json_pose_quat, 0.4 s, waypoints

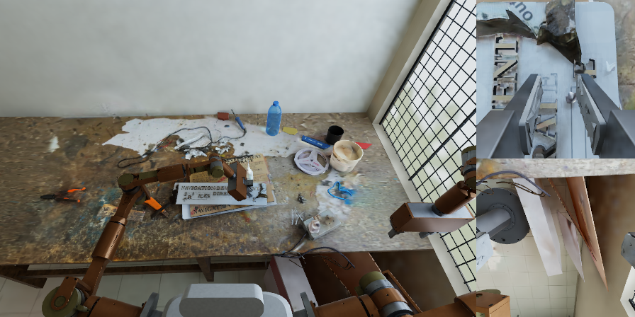R 196 -532 333, -1 2 -100, -1 -100 -2, 84. L 511 -77 53, -4 -51 -86, -100 2 4, 20. Camera -85 -40 1053, 63 1 -78, 0 -100 -2
{"right": {"position": [0.196, -0.532, 0.333], "rotation": [0.010, -1.000, 0.005, 0.007], "gripper": 0.084}, "left": {"position": [0.511, -0.077, 0.053], "rotation": [0.204, 0.677, -0.685, 0.174], "gripper": 0.020}}

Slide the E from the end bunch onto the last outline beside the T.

{"left": {"position": [0.493, -0.093, 0.049], "rotation": [0.205, 0.669, -0.694, 0.171]}}
